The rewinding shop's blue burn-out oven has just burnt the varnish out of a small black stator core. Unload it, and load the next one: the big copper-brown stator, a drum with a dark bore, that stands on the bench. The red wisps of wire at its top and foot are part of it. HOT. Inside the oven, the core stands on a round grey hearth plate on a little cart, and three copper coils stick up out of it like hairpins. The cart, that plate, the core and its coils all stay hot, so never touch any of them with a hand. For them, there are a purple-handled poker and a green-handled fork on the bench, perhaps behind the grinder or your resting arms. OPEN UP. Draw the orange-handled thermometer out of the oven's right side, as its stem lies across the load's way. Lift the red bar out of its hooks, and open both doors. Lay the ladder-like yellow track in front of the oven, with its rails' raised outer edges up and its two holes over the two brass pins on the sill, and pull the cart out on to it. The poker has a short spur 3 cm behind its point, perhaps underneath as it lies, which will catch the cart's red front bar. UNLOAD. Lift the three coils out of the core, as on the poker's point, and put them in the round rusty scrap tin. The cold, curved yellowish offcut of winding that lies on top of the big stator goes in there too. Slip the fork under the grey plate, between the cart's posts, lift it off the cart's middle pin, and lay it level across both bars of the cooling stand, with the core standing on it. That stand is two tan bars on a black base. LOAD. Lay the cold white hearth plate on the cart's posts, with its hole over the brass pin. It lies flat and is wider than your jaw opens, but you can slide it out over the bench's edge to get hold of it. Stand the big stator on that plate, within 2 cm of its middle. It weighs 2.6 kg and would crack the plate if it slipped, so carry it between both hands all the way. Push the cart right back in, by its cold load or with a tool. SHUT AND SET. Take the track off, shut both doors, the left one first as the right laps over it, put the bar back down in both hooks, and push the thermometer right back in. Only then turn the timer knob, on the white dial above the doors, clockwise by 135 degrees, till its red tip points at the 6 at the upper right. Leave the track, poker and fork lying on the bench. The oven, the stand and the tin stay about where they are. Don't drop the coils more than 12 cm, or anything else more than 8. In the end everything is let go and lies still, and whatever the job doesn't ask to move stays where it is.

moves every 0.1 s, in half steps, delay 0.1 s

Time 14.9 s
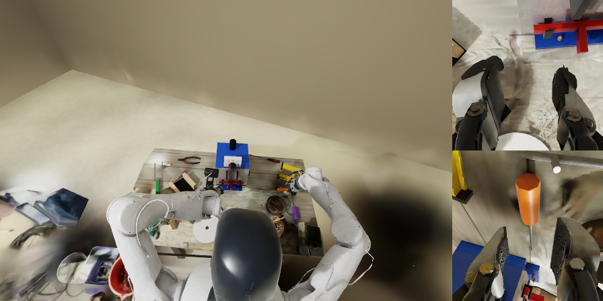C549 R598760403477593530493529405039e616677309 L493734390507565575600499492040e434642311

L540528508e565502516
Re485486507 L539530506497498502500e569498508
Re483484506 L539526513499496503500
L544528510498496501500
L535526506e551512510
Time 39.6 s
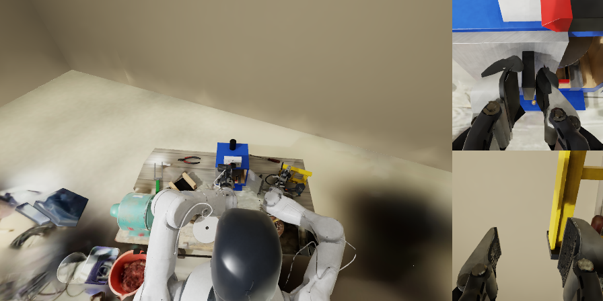C549 R599736423557500582503600498054e611700317 L507734409502542591600500498011e463648319

R494512499503504508500
R497506499
hold
hold
hold
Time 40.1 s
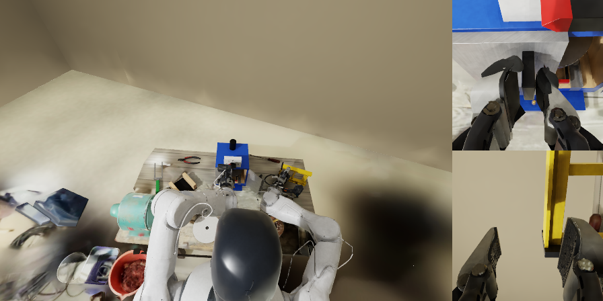C549 R599738423559501581499600499054e609702318 L507734409502542591600500498011e463648319

hold
hold
hold
L497500495500508500490
L496500490498516501490
L492500484496526500490
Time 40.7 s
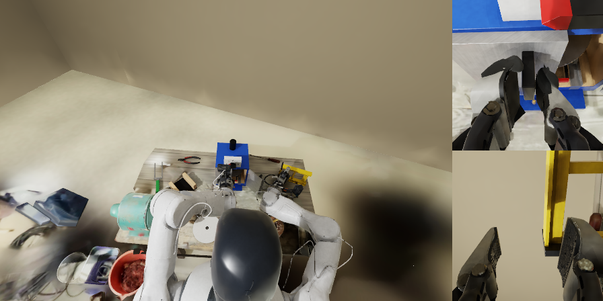C549 R598738423559501581499600499054e609702318 L507734409505542591600501494011e461647318

L489500479494532502490
L485500476494534502490
L483500477494534502490
L482500478492534503490
L481500481492534503490
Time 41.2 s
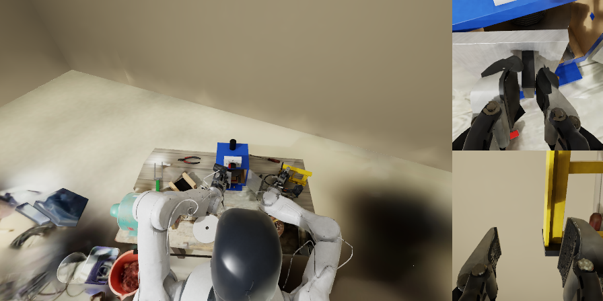C549 R598738423559501581499600499054e609702318 L504735404531547583593501464011e451642314

L478500483494534502490
L476500484495532503490
L475500487493532504490
L476500489493534504490
L475500490495532503490
